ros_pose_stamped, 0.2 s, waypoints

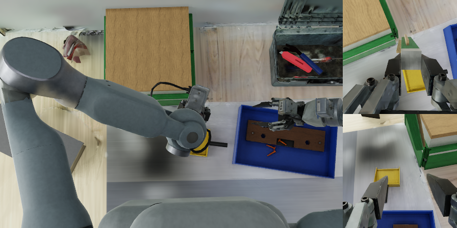R 311 -234 292, 11 76 -64, 99 -15 0, 51. L 350 -57 290, 38 -17 -91, -37 -93 2, 22. Camera 133 31 1330, 18 -1 -98, -3 -100 0
right_pose: {position: {x: 0.3107, y: -0.2338, z: 0.2924}, orientation: {x: -0.685, y: -0.591, z: -0.322, w: 0.278}}
right_gripper: {position: 0.0511}
left_pose: {position: {x: 0.3497, y: -0.0571, z: 0.2905}, orientation: {x: 0.960, y: -0.183, z: 0.207, w: 0.050}}
left_gripper: {position: 0.0216}

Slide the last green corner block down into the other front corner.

right_pose: {position: {x: 0.3109, y: -0.2339, z: 0.2924}, orientation: {x: -0.685, y: -0.591, z: -0.322, w: 0.279}}
right_gripper: {position: 0.0518}
left_pose: {position: {x: 0.3692, y: -0.0652, z: 0.2873}, orientation: {x: 0.980, y: -0.118, z: 0.157, w: 0.031}}
left_gripper: {position: 0.0000}
